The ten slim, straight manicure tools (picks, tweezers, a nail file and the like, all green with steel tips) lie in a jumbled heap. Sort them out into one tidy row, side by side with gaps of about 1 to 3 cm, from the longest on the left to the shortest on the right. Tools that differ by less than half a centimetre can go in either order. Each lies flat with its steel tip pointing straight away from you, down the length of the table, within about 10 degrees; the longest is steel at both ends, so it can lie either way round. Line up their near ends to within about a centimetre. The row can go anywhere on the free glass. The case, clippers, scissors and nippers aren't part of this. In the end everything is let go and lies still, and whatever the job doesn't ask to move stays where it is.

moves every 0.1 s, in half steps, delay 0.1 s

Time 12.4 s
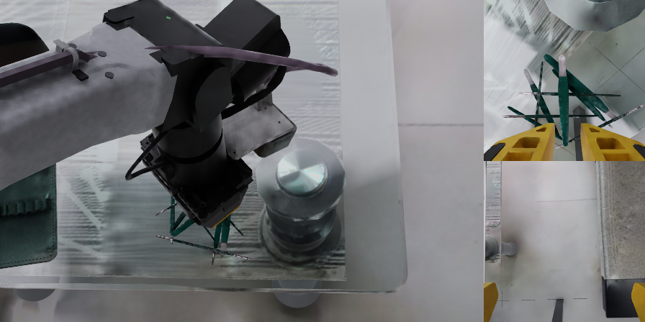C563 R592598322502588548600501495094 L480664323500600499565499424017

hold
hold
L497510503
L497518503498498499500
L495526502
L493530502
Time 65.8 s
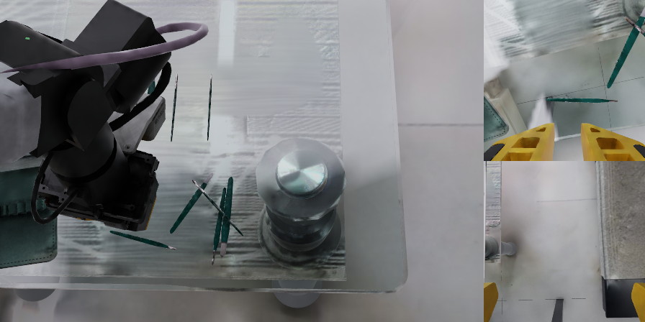C563 R592598322502588548600501495094 L460661318502600502591499458017

L513508505502662505500
L513516500500662504500
L508524495496660505500
L503528486494656504500
L503536486494630504500
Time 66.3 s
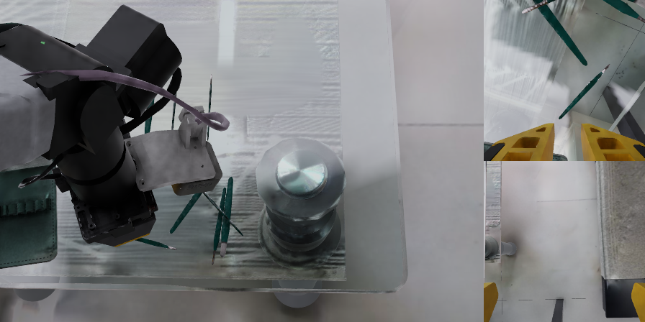C563 R592598322502588548600501495094 L461664318499600500518500402017

L506540489496606500500
L507536492496568500500
L505532491496542500500
L507524494496522499500
L507520494496512499500
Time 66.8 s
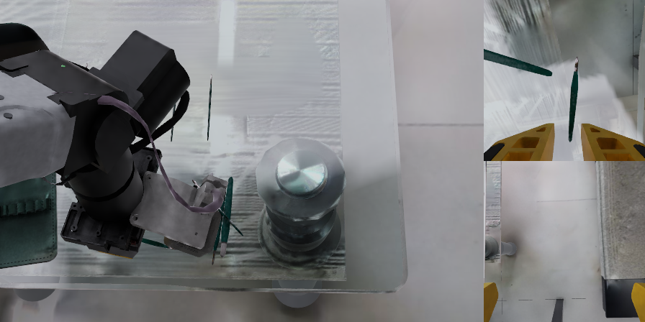C563 R592598322502588548600501495094 L461670318498600500476499403017

L505514493496508499500
L505512493496506499500
L505510493497506497500
L507508494
L505506493
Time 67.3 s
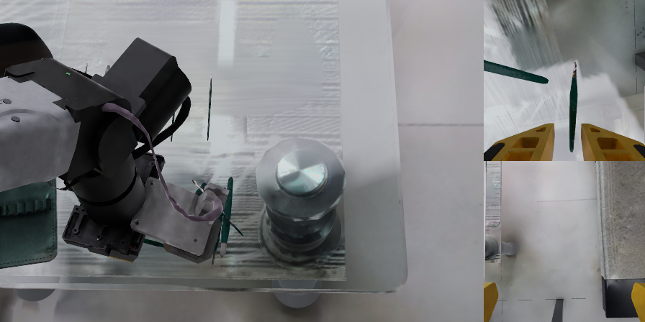C563 R592598322502588548600501495094 L461672318498600500474499403017

L507504494
L507504494
L507502494
L506502496
L506502496
L506502496
L506502496
L506502496
L506502496
L506502496
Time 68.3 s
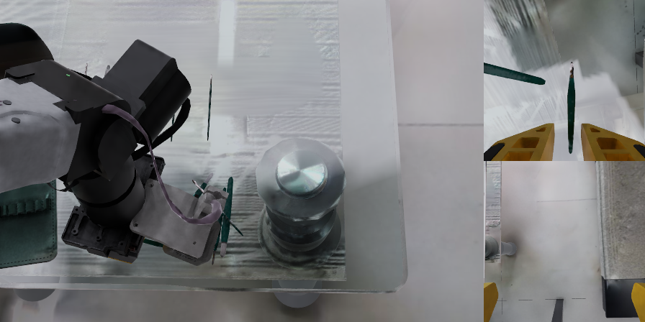C563 R592598322502588548600501495094 L461672317498600500473499404017

L506502496
L505502498
L505502498
L505500498498500499495
L505500498498500499495
L505500498498500499493
L505500498498500499494
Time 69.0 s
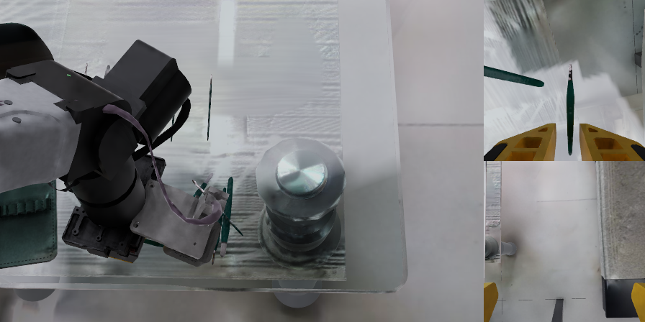C563 R592598322502588548600501495094 L461672317498600499473499404013

L505500498498500499495
L504500500498500499495
L504500500500500500495
L502500501500498500495
L509456510507498494500
